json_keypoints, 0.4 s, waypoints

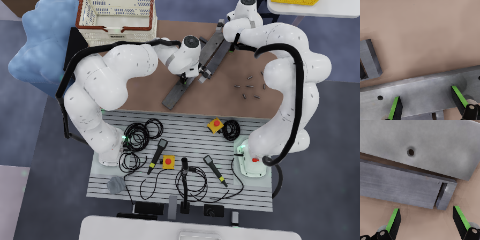R 609 -253 17, 0 -1 -100, 98 -20 0, 88. L 382 -2 15, 0 0 -100, -86 51 1, 88. Camera -184 13 1182, 25 1 -97, 7 -100 1
{"right": {"points": [609.1, -252.7, 137.0, 556.0, -242.3, 17.1, 661.4, -264.3, 16.9]}, "left": {"points": [382.1, -2.5, 134.7, 335.3, 25.6, 15.0, 427.8, -29.3, 14.3]}}

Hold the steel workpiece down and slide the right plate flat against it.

{"right": {"points": [598.2, -238.3, 127.0, 545.0, -228.1, 7.2, 650.3, -250.1, 6.9]}, "left": {"points": [381.9, -2.3, 126.8, 335.0, 25.9, 7.2, 427.5, -29.0, 6.4]}}
